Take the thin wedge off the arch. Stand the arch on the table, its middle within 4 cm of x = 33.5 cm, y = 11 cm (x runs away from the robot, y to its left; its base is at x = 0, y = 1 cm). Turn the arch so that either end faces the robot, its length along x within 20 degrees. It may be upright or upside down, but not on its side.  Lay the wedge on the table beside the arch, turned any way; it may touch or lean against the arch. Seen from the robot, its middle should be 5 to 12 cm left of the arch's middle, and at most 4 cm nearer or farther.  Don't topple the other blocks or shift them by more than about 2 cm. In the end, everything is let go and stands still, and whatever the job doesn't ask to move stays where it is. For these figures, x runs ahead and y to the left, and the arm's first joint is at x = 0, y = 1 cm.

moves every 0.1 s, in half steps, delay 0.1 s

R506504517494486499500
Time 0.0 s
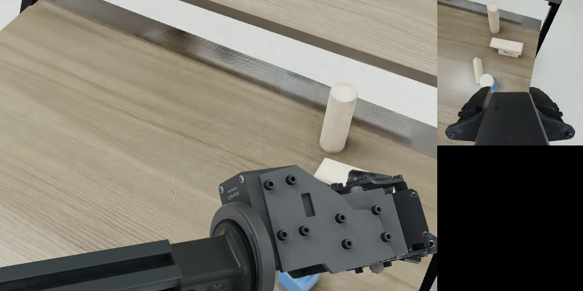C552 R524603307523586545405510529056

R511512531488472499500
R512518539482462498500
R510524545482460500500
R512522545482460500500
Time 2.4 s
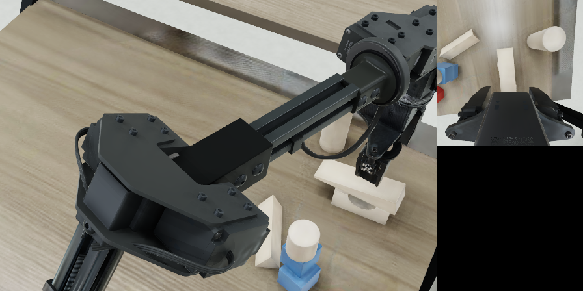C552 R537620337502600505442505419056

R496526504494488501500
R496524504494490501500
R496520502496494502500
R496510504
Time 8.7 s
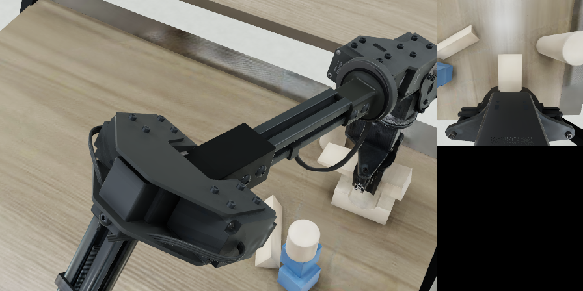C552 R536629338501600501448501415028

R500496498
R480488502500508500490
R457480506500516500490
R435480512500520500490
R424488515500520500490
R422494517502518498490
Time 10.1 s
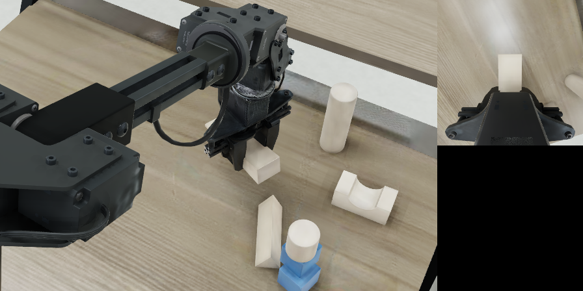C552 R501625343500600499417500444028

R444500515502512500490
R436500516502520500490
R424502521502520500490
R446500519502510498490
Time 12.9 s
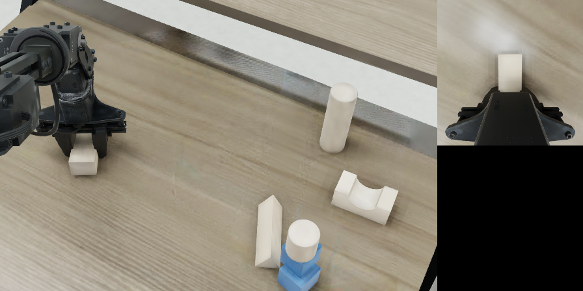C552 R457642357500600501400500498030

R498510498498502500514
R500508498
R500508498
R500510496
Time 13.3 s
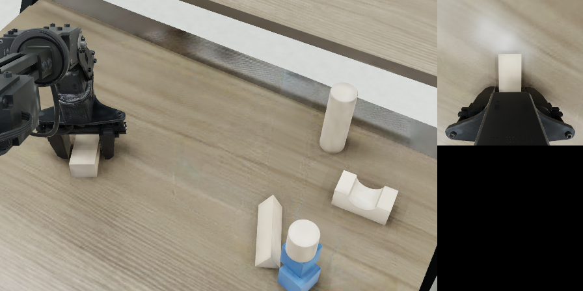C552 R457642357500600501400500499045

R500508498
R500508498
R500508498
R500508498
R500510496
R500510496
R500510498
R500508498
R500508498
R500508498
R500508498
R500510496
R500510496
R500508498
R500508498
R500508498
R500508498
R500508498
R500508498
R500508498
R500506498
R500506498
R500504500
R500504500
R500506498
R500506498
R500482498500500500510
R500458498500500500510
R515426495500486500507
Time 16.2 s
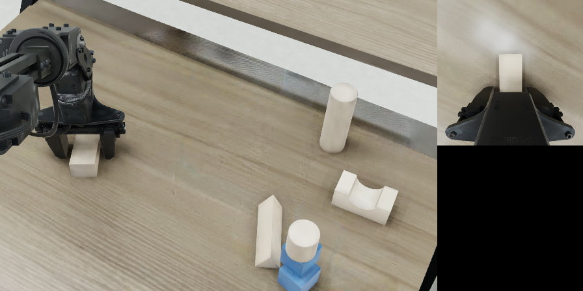C552 R457642357500600500400500499051

R529402495502470500500
R553416495508470501500
R573446489508476501500
R582466480502482500500
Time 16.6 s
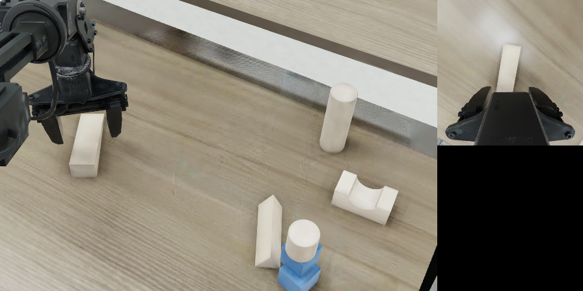C552 R461630355500600500402500479055

R583476476502482500500
R583484474502480500500
R581488474500482500500
R583488476502482500500
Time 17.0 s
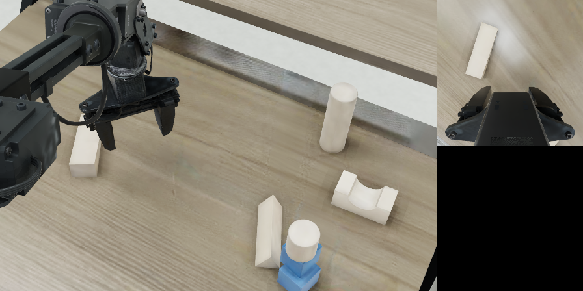C552 R475627351501600500408501462055

R583490476502480500500
R583490476502482500500
R583490478502482500500
R583492476500480500500
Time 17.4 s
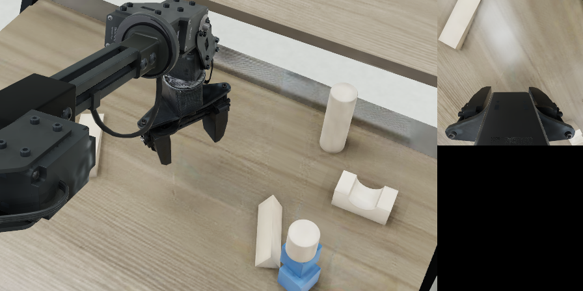C552 R489627347501600501416501446055

R584492480502482500500
R584496480500482500500
R584498480500480502500
R582496482500480500500
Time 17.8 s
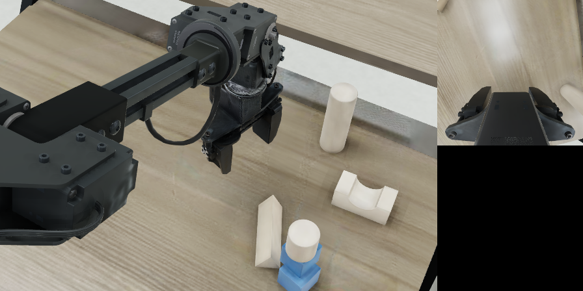C552 R504626344502600502427503432055

R584496480500482500500
R584498482500480500500
R584500482500480500500
R576504481500482502500
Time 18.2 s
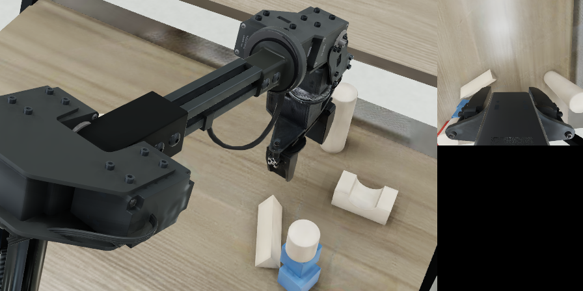C552 R518625342502600503441503420055

R564506482500486502500
R552506483500490502500
R541504488500492500500
R533502489500494500500
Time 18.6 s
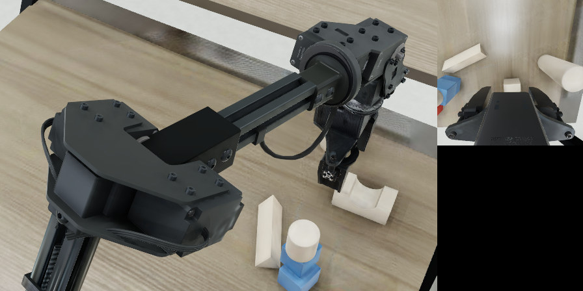C552 R529627340502600502450503413055

R527504489500496500500
R521506490
R517508492500496502500
R519506492
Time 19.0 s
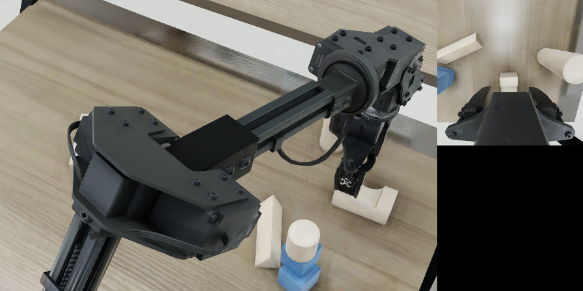C552 R532629340502600502453503412055

R519506490500498500500
R517506490500498500500
R513502491
R511498493
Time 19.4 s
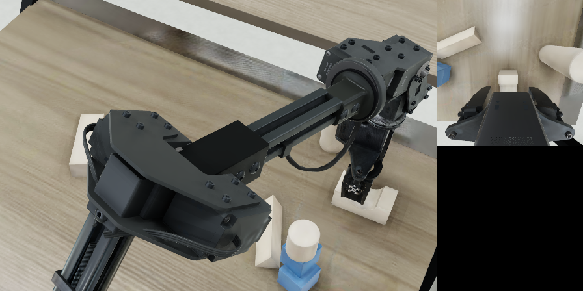C552 R534631339501600501456502410055

R511494495
R509494495
R509496493
R509494495
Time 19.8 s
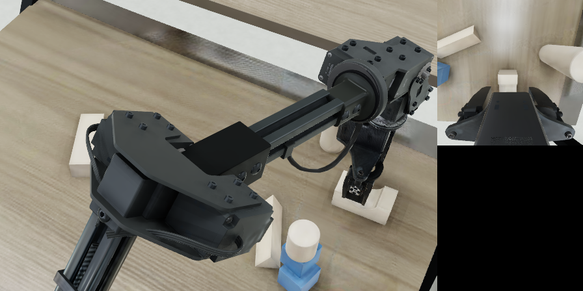C552 R534631339501600501456502410055

R509494495
R507494495
R509494493
R509494493
R509494495
R509496493
R509494495
R507496493
R507494493
R507494493
R509494495
R509494493
R507494493
R507496493
R509494495
R507494493
R509494493
R507494495
R507494495
R507494493
R509510487
R508528485
R508538483
R507544487
R507536491
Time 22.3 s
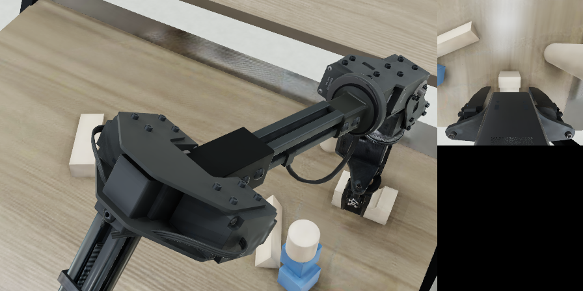C552 R535636338502600502456502410055

R507526493
R507512493500500500460
R507502493502500500460
R507498493502502500471
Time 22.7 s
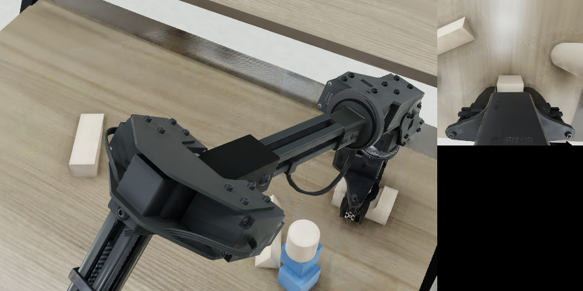C552 R535641338501600501456501410036

R507498495502502500485
R509498493502502500485
R507498493500502498485
R509476493
R509452495
R511434495
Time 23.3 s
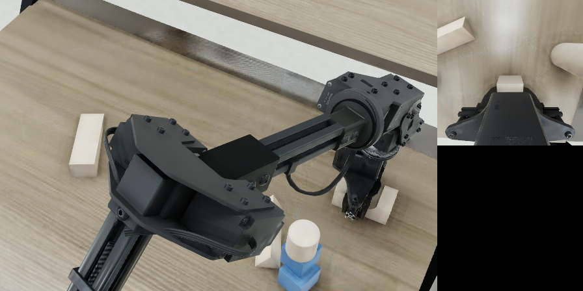C552 R534641338500600500456500410030

R512424497
R514438499504500496490
R512466497
R511484493
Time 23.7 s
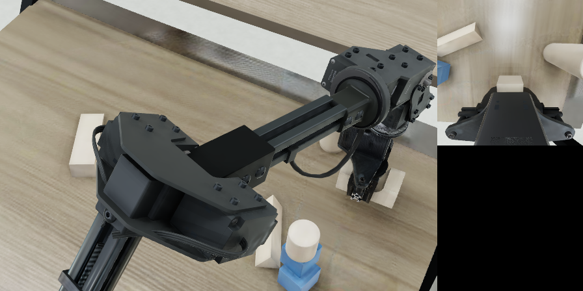C552 R534633338500600500456500410030

R509486493
R509486495
R507486495
R507486495
R509484493
R509486493
R509484495
R507486495
R507486495
R509486493
R509486493
R509484493
R509484495
R509486495
R507486495
R509486493
R509486493
R509484495
R509484493
R509486493
R509484495
R509484495
R494472497502516498490
R480456500502528498490
R459454506504534496490
R443464509502536498490
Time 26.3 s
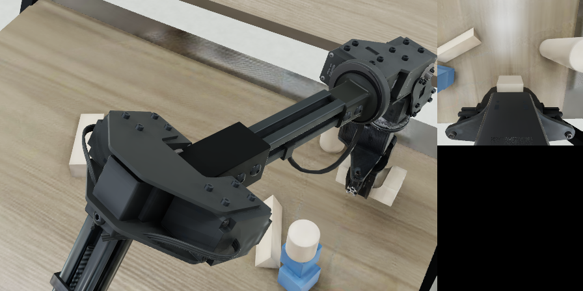C552 R533629337501600500444500417030

R430474517502534498490
R429478523504532496490
R430482519504532498490
R430484519504534498490
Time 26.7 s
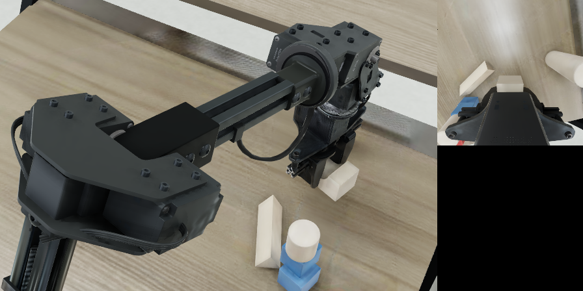C552 R520627339499600499423499436030

R430484519504534496490
R430484519504532496490
R430484519504532498490
R430486519504534498490
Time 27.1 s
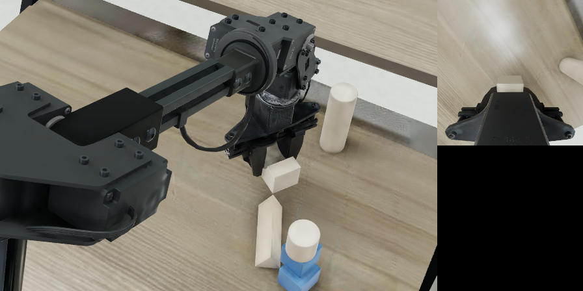C552 R507627342500600498409499460030

R430486517504534498490
R428488517504532498490
R428490519504532498490
R430492517504532498490
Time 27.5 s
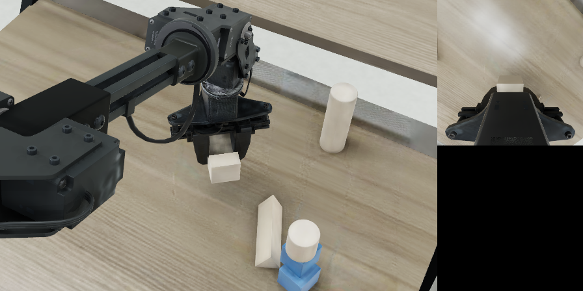C552 R494627345500600498401500487030

R430500517504532498490
R432510518504534500490
R442524515504532500490
R453532512502530500490
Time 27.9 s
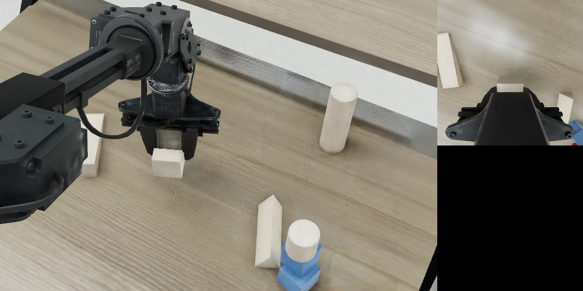C552 R482629348500600499401501514030

R469524505500518500490
R482524504502514500490
R490528503502516500490
R492528501500514500490
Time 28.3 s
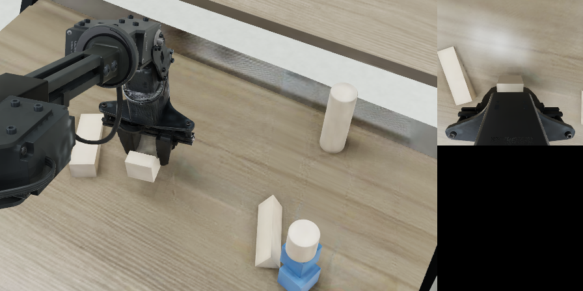C552 R477634350501600501404501529030

R492524501500512500490
R494516501500510500490
R496514500
R498512500
